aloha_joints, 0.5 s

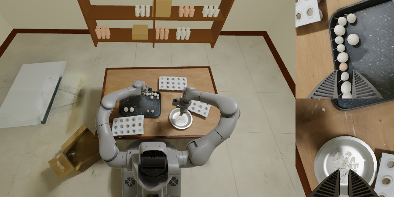R joints 82 -48 -145 -116 63 -53 38, 439 -263 122, -1 -1 -100, 97 -26 0, 19. L joints -47 21 116 -77 -29 37 -41, 688 65 80, 37 -7 -93, -91 18 -38, 31. Camera -145 17 1382, 51 1 -86, -1 -100 -1
[-0.817, 0.369, 2.023, -1.336, -0.513, 0.653, -0.712, 0.26, 1.436, -0.830, -2.531, -2.021, 1.106, -0.918, 0.658, 0.15]

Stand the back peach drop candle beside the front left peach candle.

[-0.787, 0.336, 2.023, -1.249, -0.499, 0.604, -0.725, 0.26, 1.436, -0.830, -2.531, -2.021, 1.106, -0.918, 0.658, 0.17]
